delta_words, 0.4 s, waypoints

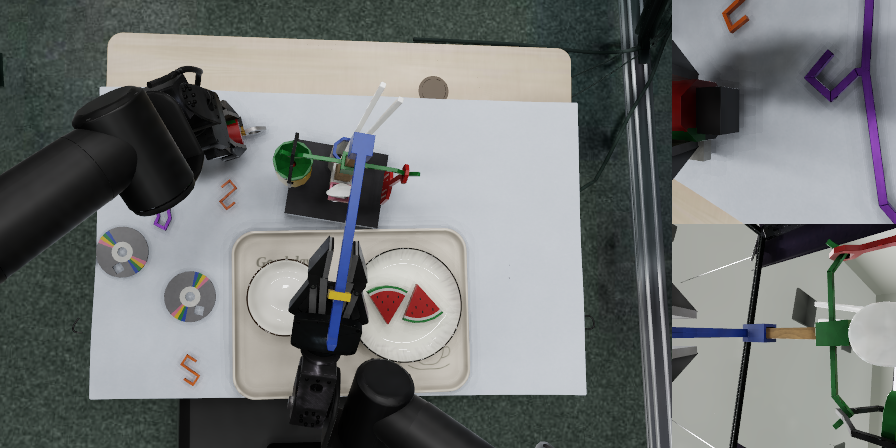R 53 583 -2, 13 -57 81, -99 0 16, 21. L -96 831 188, 33 94 8, -25 0 97, 44. Camera 867, 8 100 6, 100 -8 0

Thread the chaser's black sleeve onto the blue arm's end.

R right 0 tipaway 0 open 1 L up 28 close 44
